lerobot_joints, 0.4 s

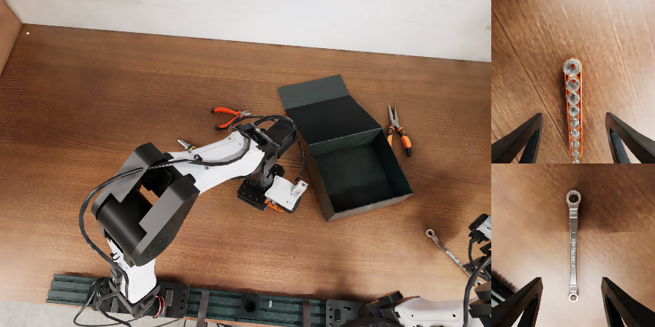R joints -64 95 61 -62 -12 -108, 143 -468 77, 14 16 -98, 68 -73 -2, 54. L joints -40 111 72 -48 11 74, 254 1 36, -8 -18 -98, -91 41 0, 61. Camera 8 32 803, 39 3 -92, 10 -100 1
{"right_j1.pos": -64.4, "right_j2.pos": 94.8, "right_j3.pos": 61.5, "right_j4.pos": -62.2, "right_j5.pos": -12.2, "right_j6.pos": -107.6, "right_grip.pos": 57, "left_j1.pos": -39.9, "left_j2.pos": 110.7, "left_j3.pos": 71.7, "left_j4.pos": -47.6, "left_j5.pos": 11.2, "left_j6.pos": 74.1, "left_grip.pos": 64}

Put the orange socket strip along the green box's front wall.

{"right_j1.pos": -64.4, "right_j2.pos": 94.8, "right_j3.pos": 61.5, "right_j4.pos": -62.2, "right_j5.pos": -12.2, "right_j6.pos": -107.6, "right_grip.pos": 57, "left_j1.pos": -40.4, "left_j2.pos": 112.5, "left_j3.pos": 70.4, "left_j4.pos": -44.5, "left_j5.pos": 10.5, "left_j6.pos": 72.0, "left_grip.pos": 64}
